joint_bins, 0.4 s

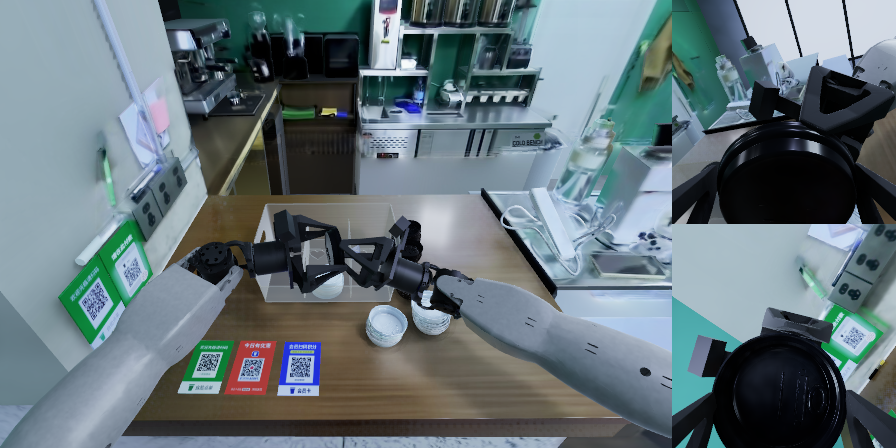R joints -51 -41 69 91 -120 -17 36, 622 45 239, 21 93 30, 53 15 -84, 80. L joints 31 39 -31 -95 36 -2 51, 624 60 245, 21 -98 0, -93 -20 -31, 84. Torso joints -91. Base. Camera 155 60 635, 81 0 -58, 0 -100 0

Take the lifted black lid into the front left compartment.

128 128 127 127 128 127 129 215 128 128 128 128 128 128 128 204 128 128 128 128
